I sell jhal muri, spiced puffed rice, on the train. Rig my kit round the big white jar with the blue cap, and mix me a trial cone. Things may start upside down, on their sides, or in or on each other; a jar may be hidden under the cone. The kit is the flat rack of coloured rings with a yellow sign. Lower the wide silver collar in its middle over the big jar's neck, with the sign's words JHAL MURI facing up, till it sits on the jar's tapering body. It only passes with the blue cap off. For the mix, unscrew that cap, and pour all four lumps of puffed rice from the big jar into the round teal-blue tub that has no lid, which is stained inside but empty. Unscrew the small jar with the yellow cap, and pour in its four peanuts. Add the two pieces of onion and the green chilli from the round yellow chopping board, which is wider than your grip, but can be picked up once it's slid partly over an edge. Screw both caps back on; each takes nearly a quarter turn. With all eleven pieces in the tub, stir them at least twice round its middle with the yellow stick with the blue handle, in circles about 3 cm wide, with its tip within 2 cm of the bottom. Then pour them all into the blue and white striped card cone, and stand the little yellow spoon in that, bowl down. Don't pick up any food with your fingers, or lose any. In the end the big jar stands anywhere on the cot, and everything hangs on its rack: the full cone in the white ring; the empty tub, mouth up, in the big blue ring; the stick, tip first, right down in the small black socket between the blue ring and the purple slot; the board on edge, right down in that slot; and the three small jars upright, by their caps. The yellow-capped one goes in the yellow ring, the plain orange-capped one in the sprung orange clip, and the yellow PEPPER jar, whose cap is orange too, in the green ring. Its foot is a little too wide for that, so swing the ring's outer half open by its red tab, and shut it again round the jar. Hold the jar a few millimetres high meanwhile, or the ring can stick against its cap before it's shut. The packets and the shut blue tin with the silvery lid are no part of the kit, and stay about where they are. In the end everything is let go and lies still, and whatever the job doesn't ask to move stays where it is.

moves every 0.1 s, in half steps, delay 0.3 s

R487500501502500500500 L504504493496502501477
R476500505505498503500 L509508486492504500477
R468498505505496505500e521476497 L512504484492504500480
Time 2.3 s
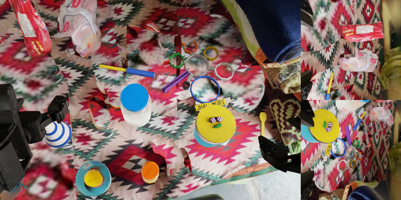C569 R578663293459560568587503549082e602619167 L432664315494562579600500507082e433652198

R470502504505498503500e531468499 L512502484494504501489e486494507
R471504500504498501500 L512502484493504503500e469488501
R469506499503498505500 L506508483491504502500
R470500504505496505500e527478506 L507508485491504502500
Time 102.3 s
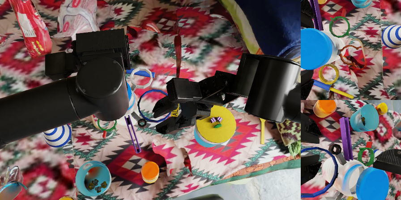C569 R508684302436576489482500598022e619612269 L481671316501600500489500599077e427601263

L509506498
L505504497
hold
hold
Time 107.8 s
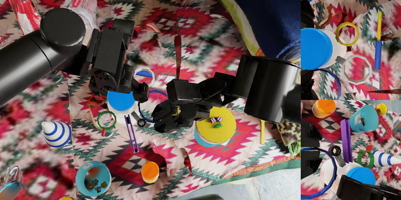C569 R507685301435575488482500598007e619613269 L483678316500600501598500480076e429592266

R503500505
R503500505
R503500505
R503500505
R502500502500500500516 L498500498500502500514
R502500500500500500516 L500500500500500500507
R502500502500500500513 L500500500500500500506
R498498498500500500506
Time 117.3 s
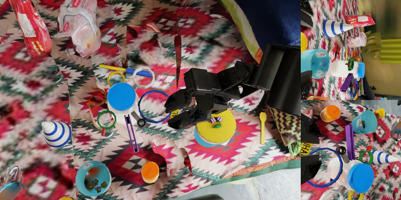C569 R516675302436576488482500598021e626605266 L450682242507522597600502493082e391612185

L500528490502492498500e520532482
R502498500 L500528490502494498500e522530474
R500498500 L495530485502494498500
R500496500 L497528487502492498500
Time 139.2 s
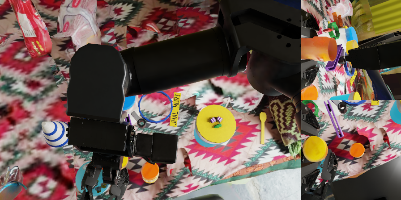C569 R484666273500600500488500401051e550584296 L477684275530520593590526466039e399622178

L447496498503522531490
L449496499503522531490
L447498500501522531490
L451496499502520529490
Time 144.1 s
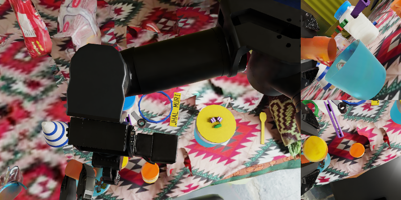C569 R484666273500600500488500401051e551584296 L456682270493526596427564477039e406628171

hold
R491490504504500509490 L498500500496500491490
R484482509510500519490 L496500501492500482490
R480478506511498523490 L494498501491500477490
R489486495505498513490 L496498501495500487490
R486486497505500513490 L496498501494500488490
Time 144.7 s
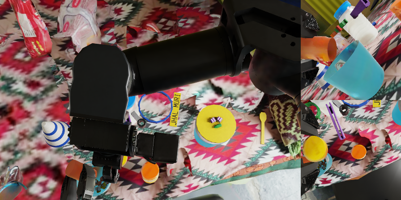C569 R482664275494600504487504401051e553585296 L456683270494530595431568475039e405627171

R483482502508500518490 L495500503494500482490
R481478504509498523490 L493498505493500478490
R488486497505498513490 L496498501495500487490
R489486495505500513490 L496498501494500488490
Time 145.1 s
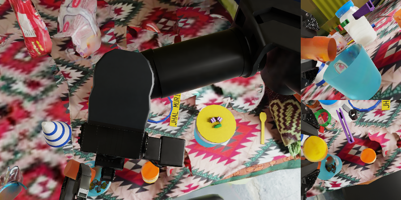C569 R479661277482598511486508401051e559586297 L455683270498534594440575472039e401623173

R483482502510500519490 L496500501492500482490
R481478504511498523490 L493498505490502479490
R488486497505498513490 L495498503494502488490
R488486497503500513490 L493498503496500489490
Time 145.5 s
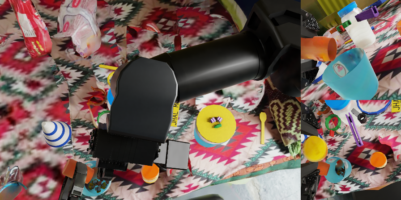C569 R476657278470594518485514402051e564589298 L454683271502539592449580468039e398619174

R483482502508500518490 L495500503494500482490
R481480502511498523490 L491498504492500480490
R489488495505498513490 L495496505495500487490
R489488495503498513490 L495498505493500484490
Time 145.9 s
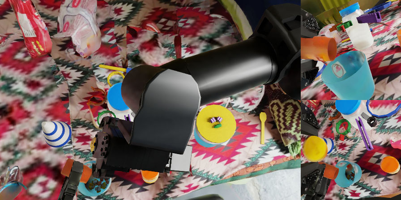C569 R473654280459588524483518403051e568592297 L453683271508543590458583464039e394614176

R483480504508500518490 L495500505491500477490
R487484501507500516490 L490496506494500482490
R491490496503498513490 L492494506492500480490
R490490498504500511490 L493498505488500473490
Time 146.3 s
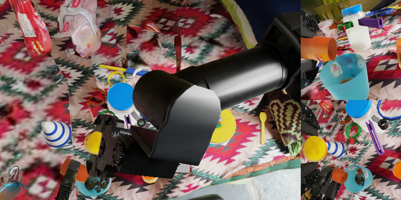C569 R470650281449581529481522404051e572596297 L452684271514547587470586459039e391607178

R495494497503500507490 L488496508489500469490
R497498495 L490496510489500469490
L490496510490500471490
L489494512492498472490
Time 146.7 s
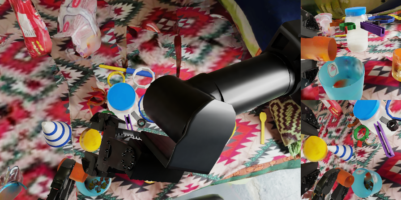C569 R468648282443576532480524405051e575599296 L451684271524550584487587452039e387597181

L491492512496496470490
L495488515500494471490
L500484518506492473490
L503478523510490474490
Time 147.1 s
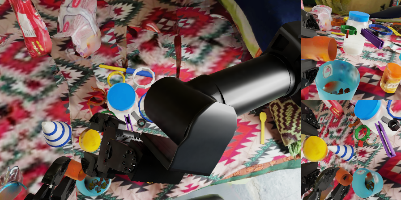C569 R468648281443576532480524405051e575599296 L451683272533549581505584447039e385589184

L503486515508492483490
L505486515507492485490
L508482518511490480490
L509484514510490482490
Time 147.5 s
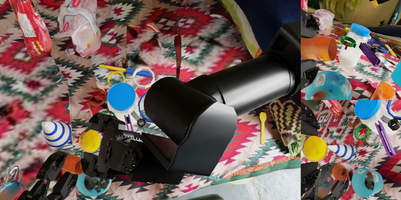C569 R468648281443576531480524405051e575599296 L451680276537539585523584451039e385590184

L507486514510490482490
L509482514511490478490
L508488512508492481490
L508488512508490481490
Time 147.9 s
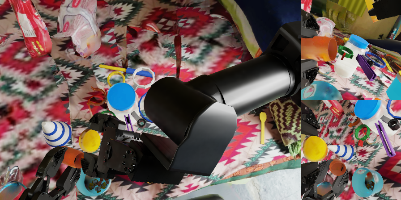C569 R468648281443576531480524405051e575599296 L452676279535528589536584460039e386594184

L509484516511488478490
L510486512508492481490
R500502500 L506488512508492483490
L505486513510490484490
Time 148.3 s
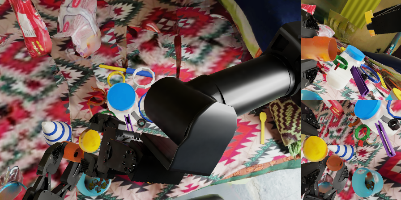C569 R468648281443576531480524405051e575599296 L454672283531514594552580471039e387601183

L508486512508490481490
R500502500 L506490508505494487490
R498506502 L504492509505496489490
R495508505 L504490511507494489490
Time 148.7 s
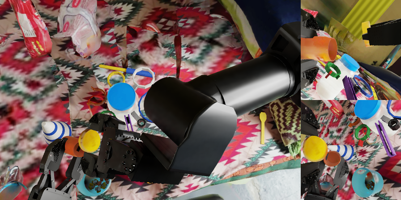C569 R468648281443576531480524405051e575599296 L455669285526505596563575479039e389607182

R495510505 L504490511507492487490
R495510503 L504488509507494487490
R496510501 L504490509507496489490
R498506502 L503494507503496495490
